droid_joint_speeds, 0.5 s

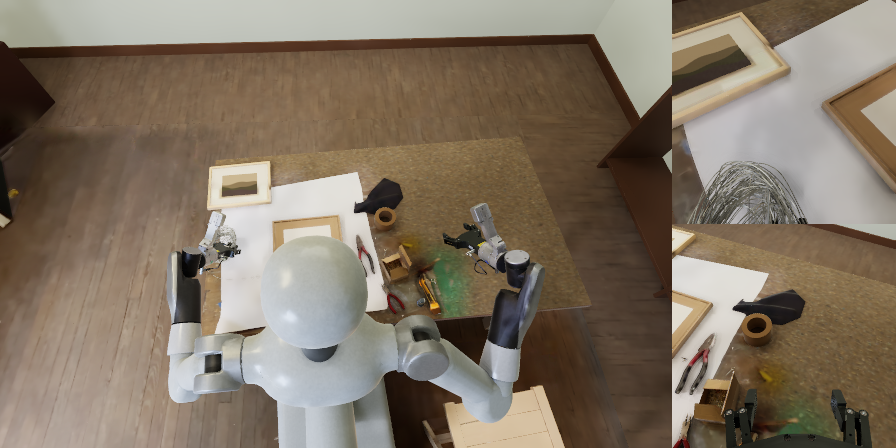R joints -27 42 60 -118 17 55 65, 365 -440 295, 77 28 -58, 37 -93 3, 69. L joints -8 33 -2 -92 2 51 -49, 488 324 68, 57 -30 -77, -46 -89 0, 19. Camera -167 -34 1355, 49 -3 -87, -8 -100 -1

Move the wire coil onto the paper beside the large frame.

[0.00, 0.00, 0.00, 0.00, 0.00, 0.00, 0.00, 0.00, 0.18, -0.04, -0.06, -0.22, -0.01, 0.07, 0.05, 1.00]
